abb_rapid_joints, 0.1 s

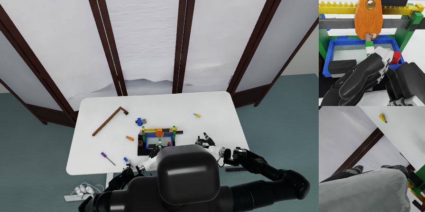R joints 26 -68 32 115 115 -16 -3, 386 -224 157, 99 4 -16, -14 70 -70, 34, tips -18 137 187, -13 183 188, -25 143 149, -46 148 144, -68 151 138. L joints -4 16 -44 -95 -110 19 14, 357 26 85, 87 -17 -46, -14 -99 9, 12, tips 45 122 189, 46 177 194, 49 130 148, 69 134 140, 89 138 129. Camera -104 41 1182, 57 -2 -82, -4 -100 -1
T_ROB_R: MoveAbsJ [26.2,-68.4,32.4,114.5,115.1,-16.1,-2.7], vmax, fine, tool0;
T_ROB_R: g_MoveTo 34.2;
T_ROB_R: Set_thumb [-18.2,137.1,186.5];
T_ROB_R: Set_index [-13.2,183.5,188.5];
T_ROB_R: Set_middle [-25.0,142.7,149.1];
T_ROB_R: Set_ring [-46.4,147.7,143.6];
T_ROB_R: Set_little [-67.7,150.6,138.1];
T_ROB_L: MoveAbsJ [-3.6,15.8,-44.1,-95.3,-109.7,19.1,14.3], vmax, fine, tool0;
T_ROB_L: g_MoveTo 12.3;
T_ROB_L: Set_thumb [44.6,122.2,188.5];
T_ROB_L: Set_index [45.6,177.2,194.4];
T_ROB_L: Set_middle [49.3,130.2,148.5];
T_ROB_L: Set_ring [69.3,134.3,140.1];
T_ROB_L: Set_little [89.4,137.9,129.4];

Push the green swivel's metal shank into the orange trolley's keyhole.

T_ROB_R: g_MoveTo 39.7;
T_ROB_R: Set_thumb [-18.1,137.4,186.4];
T_ROB_R: Set_index [-13.2,183.3,188.5];
T_ROB_L: MoveAbsJ [-4.6,15.2,-44.4,-94.1,-110.0,19.3,14.4], vmax, fine, tool0;
T_ROB_L: g_MoveTo 0.0;
T_ROB_L: Set_thumb [44.5,121.9,188.6];
T_ROB_L: Set_index [45.6,177.0,194.4];
T_ROB_L: Set_middle [49.3,130.2,148.4];
